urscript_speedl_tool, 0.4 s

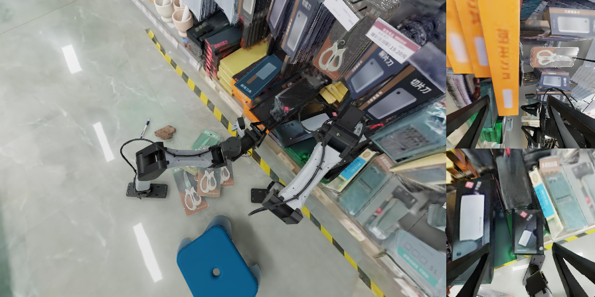R 382 663 244, 46 87 16, 34 -1 -94, 98. L 156 695 347, 79 -5 61, -5 -100 -1, 89. Camera 964, -2 94 35, 100 3 0

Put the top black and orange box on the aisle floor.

speedl(in_tool([0.000, 0.000, 0.000, 0.00, 0.00, 0.00]), a=5) # right
rq_move(0) # right
speedl(in_tool([0.001, -0.001, 0.032, 0.00, 0.01, 0.00]), a=5) # left
rq_move(24) # left
